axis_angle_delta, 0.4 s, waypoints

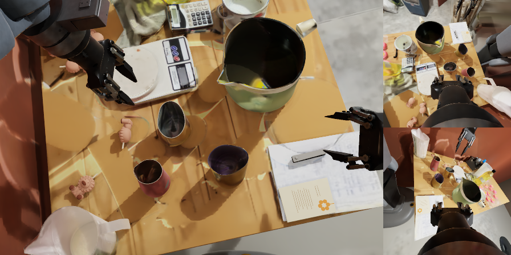R 373 -152 157, 36 54 -76, 91 -2 42, 60. L 445 215 198, -5 -27 -96, -100 -1 6, 49. Camera 145 1 856, 32 14 -94, 5 -99 -13

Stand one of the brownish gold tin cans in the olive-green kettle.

right position: -2.0 7.9 -1.2; rotation: -0.63 0.08 0.77 34.9; gripper: 3.4
left position: 4.7 -2.4 -7.4; rotation: -0.36 0.17 -0.92 28.6; gripper: 2.3
